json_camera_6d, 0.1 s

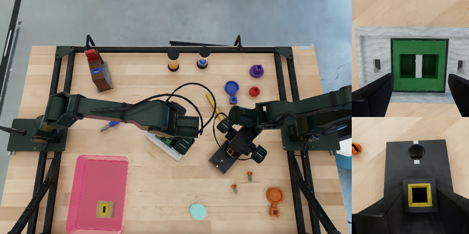R 197 125 899, -41 67 62, -73 -65 21, 28. L -27 53 829, 9 18 98, 80 58 -18, 55. Camera 932, -1 -31 -95
{"right": {"position": [0.197, 0.125, 0.899], "rotation": [-0.543, 0.365, -0.756, -0.730, -0.650, 0.210], "gripper": 0.028}, "left": {"position": [-0.027, 0.053, 0.829], "rotation": [0.597, -0.797, 0.091, 0.798, 0.577, -0.176], "gripper": 0.055}}

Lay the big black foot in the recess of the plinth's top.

{"right": {"position": [0.198, 0.122, 0.890], "rotation": [-0.544, 0.366, -0.755, -0.730, -0.650, 0.211], "gripper": 0.000}, "left": {"position": [-0.027, 0.053, 0.829], "rotation": [0.598, -0.797, 0.091, 0.797, 0.578, -0.175], "gripper": 0.055}}
